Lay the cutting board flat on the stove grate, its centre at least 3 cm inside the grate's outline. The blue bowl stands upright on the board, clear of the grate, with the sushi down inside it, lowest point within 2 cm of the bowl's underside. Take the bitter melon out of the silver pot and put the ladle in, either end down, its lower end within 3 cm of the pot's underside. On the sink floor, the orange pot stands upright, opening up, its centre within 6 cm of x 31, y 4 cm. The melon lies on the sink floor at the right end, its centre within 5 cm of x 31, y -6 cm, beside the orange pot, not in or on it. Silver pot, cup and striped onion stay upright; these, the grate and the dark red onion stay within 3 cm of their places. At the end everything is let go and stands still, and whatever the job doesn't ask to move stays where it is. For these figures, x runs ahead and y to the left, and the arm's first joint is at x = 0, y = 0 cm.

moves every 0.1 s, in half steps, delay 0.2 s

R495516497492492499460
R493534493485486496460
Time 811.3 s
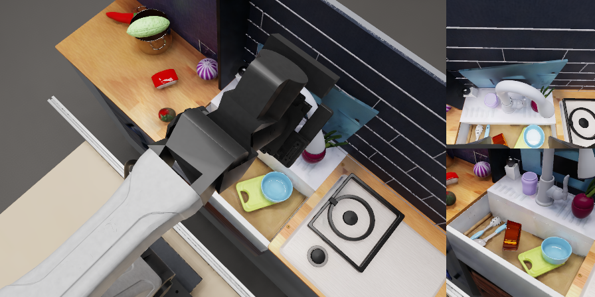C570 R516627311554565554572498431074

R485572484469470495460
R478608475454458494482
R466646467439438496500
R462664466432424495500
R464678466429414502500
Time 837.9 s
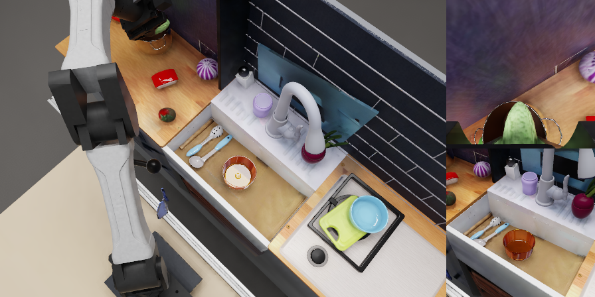C570 R448668395550577539528528408040

R500500498500500500487
R500500498500500500487
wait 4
R501484492
R500466486
R502446475
R503428467
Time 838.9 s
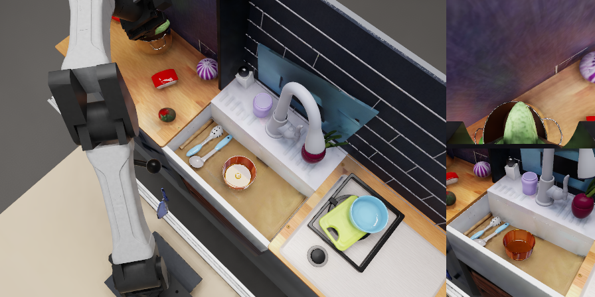C570 R448668395550577539528528408040

R508418454
R511410447505500503490
R519418434505500507490
R525426433508500511490
R535440429510500510490
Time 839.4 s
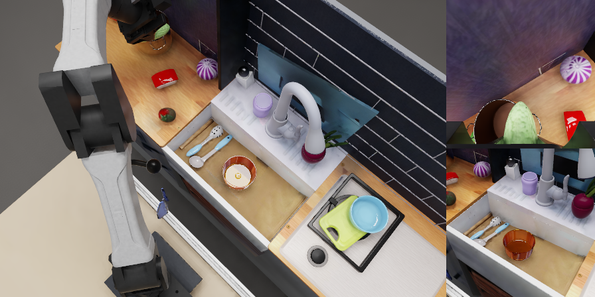C570 R450662384550579534528523407040

R539448431510500512490
R540456426510498510490
R542460422510496510490
R546466411508490509490
R551470404508486509490
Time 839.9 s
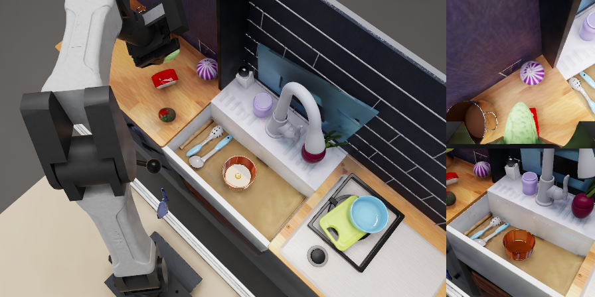C570 R458658363546584530526519405040

R562478396503476506490
R570484389498468502490
R581492389493452497490
R587500388487438494490
R596510395482418489490
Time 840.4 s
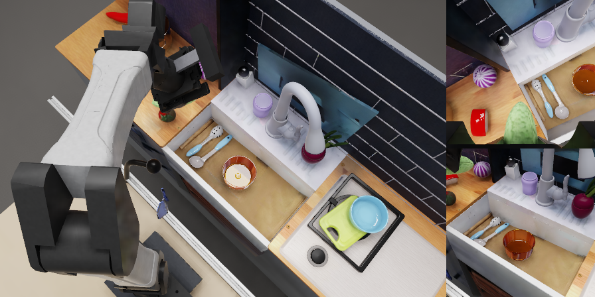C570 R473659335539588527534514407040

R603518399481404483490
R610530408483394474490
R617538415488388466490
R619546433497400456490
R623550449505412446490
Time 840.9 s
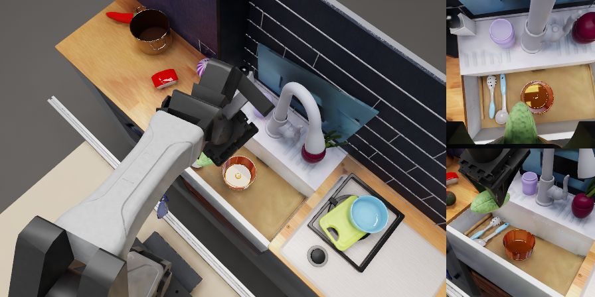C570 R494667308530591527572497431040

R615548472514434441490
R611540487522452437490
R604532505526468437490
R602526513528480438490
R593524523526490447490
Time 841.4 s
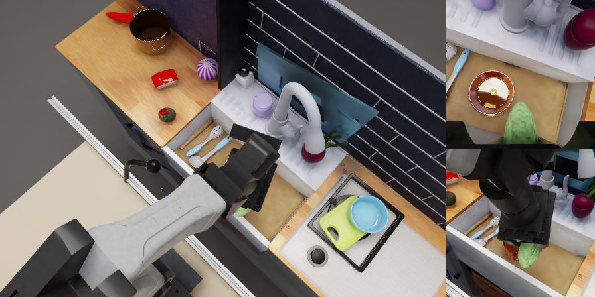C570 R510687291539584539589478460040

R588528526523498458490
R572526530516500473490
R558524529508500485490
R550514534507498491490
R551506536505498493490
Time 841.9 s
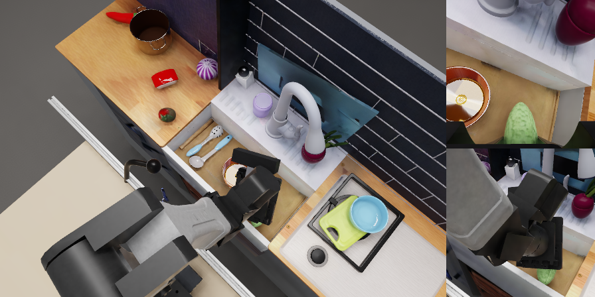C570 R517699290546578542587470461040

R542504529503500495490
R537500526503500495490
R532492523505500493490
R530486521505500491490
R527486518505500491518
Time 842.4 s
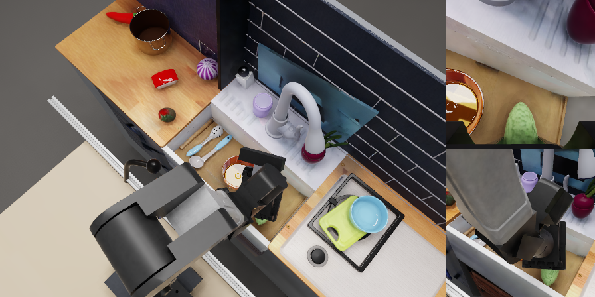C570 R520704292545579542588471462040

R525484518505500491518
R525484516505500493515
R523486514505500493500
R518490511503500495500
R514492508
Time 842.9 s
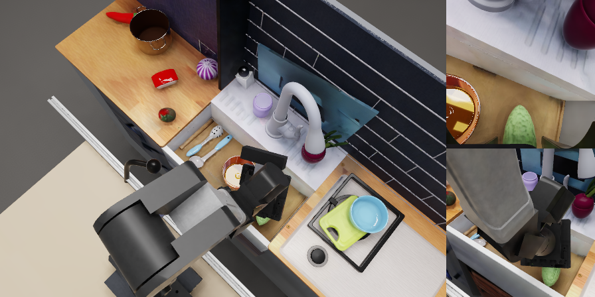C570 R522703294546578543587469461056

R507496505
R504498501
hold
hold
hold
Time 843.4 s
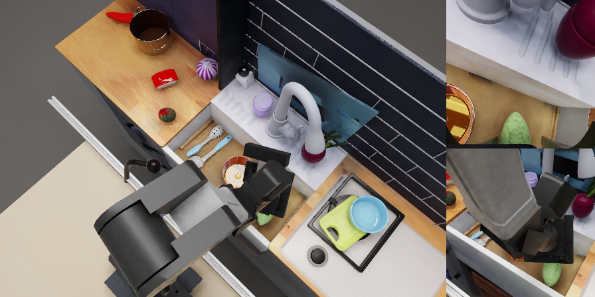C570 R523702295548576544586468461056

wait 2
R493490493
R486480488
R476466480
R465458473
R446460479501504508500
R429464488502508514500
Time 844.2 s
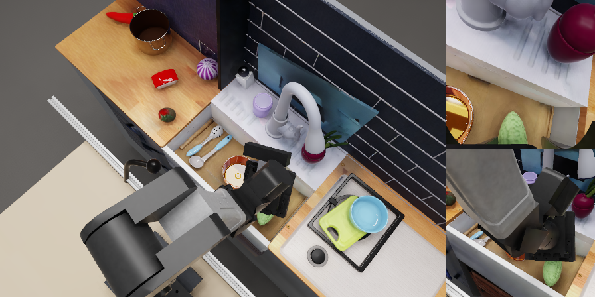C570 R523695294550573546585466460056

R398468519508516523500
R374472548513524530500
R355490575514534536472
R352504586515544540472
R369520587515550538485
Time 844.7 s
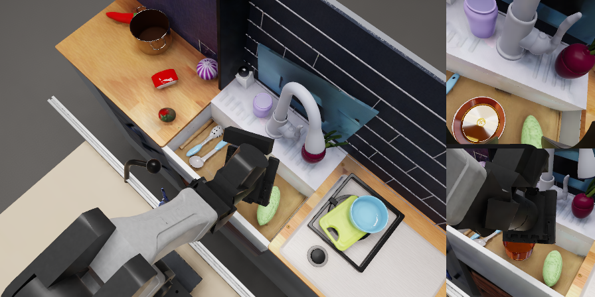C570 R507686305545572552587477457043

R386530584516554534507
R423552558511550529500
R448560541510544525500
R483556531507536515500
R503546532506528509500
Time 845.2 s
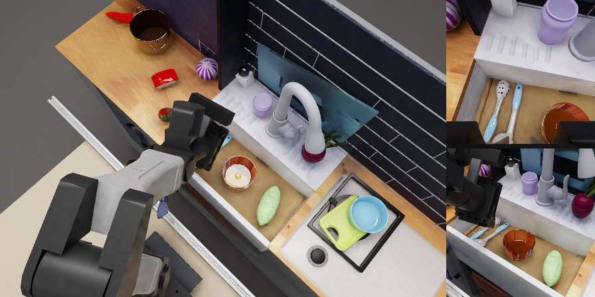C570 R482696321538580546580497439028

R514530536507518503500
R516522534506512501500
R510510525506510499500
R509502515504508499500
R507496507504508497500
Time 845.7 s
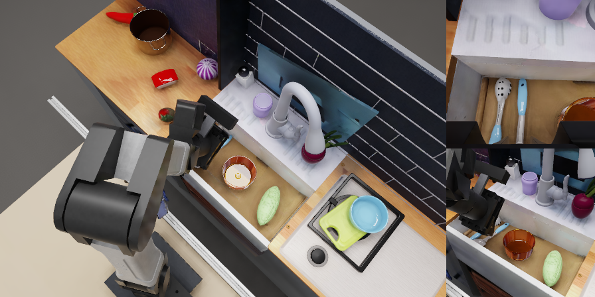C570 R483703325538582543575499434028

R505496505504506497500
R504496501504506497500
R504498501504506497500
R504498499
hold
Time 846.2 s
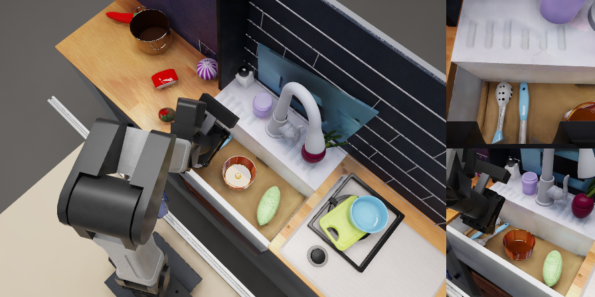C570 R484703326540581543574500432028

R499500496
R497502494
R497502494
R497502494
R499502496
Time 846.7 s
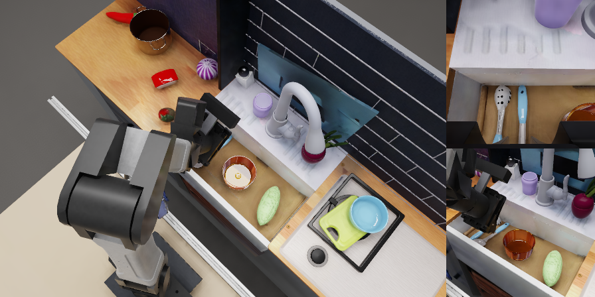C570 R484703326541580543573500431028

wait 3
R502504502498498500500
R504510501
R507514503496498503500
R507518505
R510520509496496503500
R509516517498496500500
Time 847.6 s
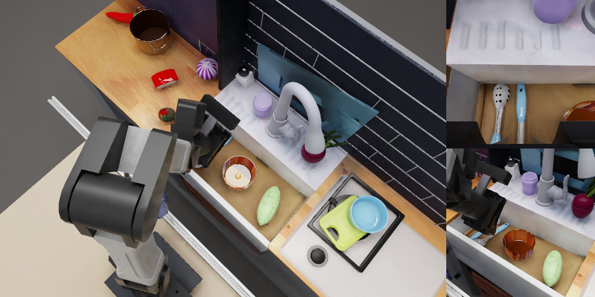C570 R485705325541581541572499431028

R510512523498496500500
R510510523
R510508521
R509510515
R506510513
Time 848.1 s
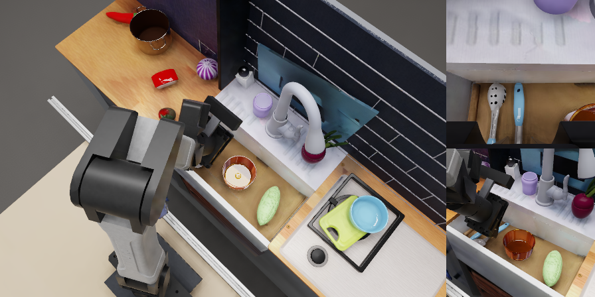C570 R486708326541582539572497431028

R507508515500496502500
R507508519
R509508519500496502500
R507510519
R507512515
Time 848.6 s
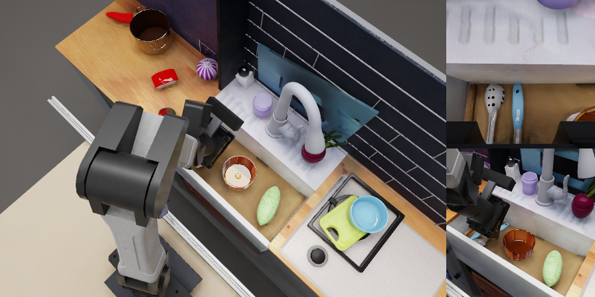C570 R486709326541583539572497431028

R506514513498498502500
R506514509
R500500500500500500500
R500500500
hold
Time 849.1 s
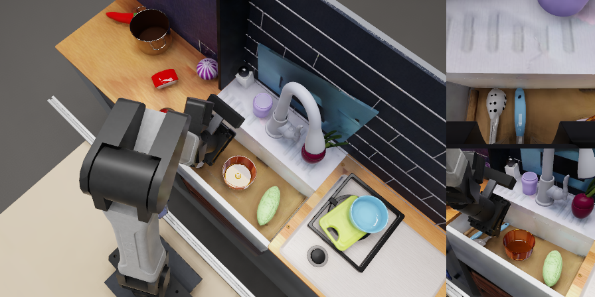C570 R487710328541582539572497431028

hold
R500500498500500500473
R500500498500500500473
R500500498500500500485
R500500500498500500492
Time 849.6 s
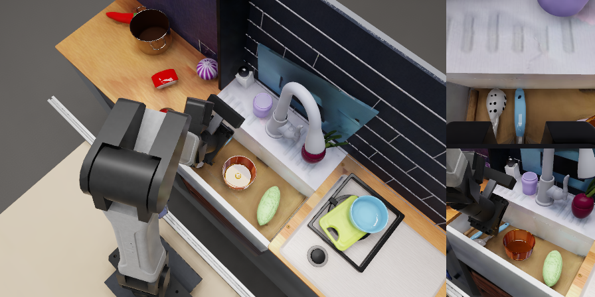C570 R487710328541582540572498431009

R500500500498500500492
R500500500498500500492
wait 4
R497484496
R495470495
R492448491
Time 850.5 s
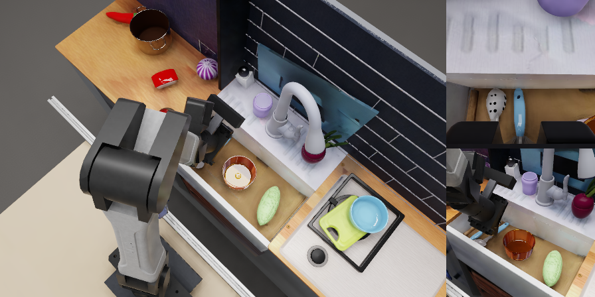C570 R487710328541583539572497431009

R493432493
R491426495500494498492
R487428494494488499492
R481430493489480498492
R479430493486472498492
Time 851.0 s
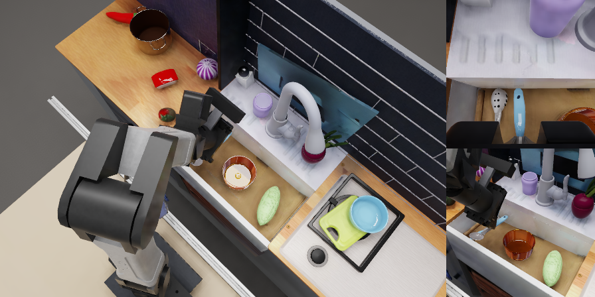C570 R486698327541582539573497431009

R468418491481458497492
R460408491477448496492
R456400503474428492492
R458398515472412489492
R463416531471398483492
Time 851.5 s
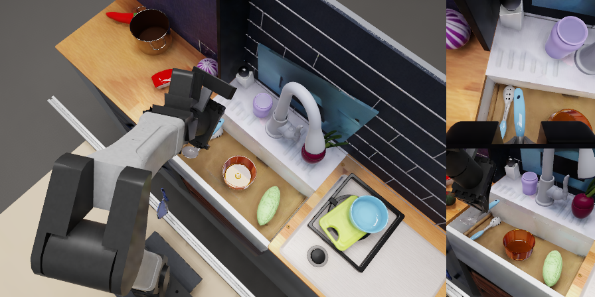C570 R482680328535584542586489450009

R464432539470390479492
R466452548471384474492
R467466554471380472492
R466472565477378469492
R464468575482378468492
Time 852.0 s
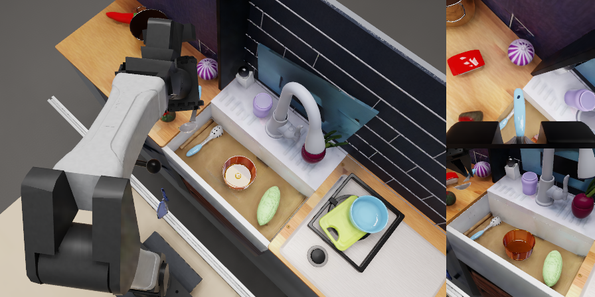C570 R477663340519586547596473511009

R459464596490378467492
R456462611494378466492
R452468624499386468492
R449472630501396471492
R449488628502414477492
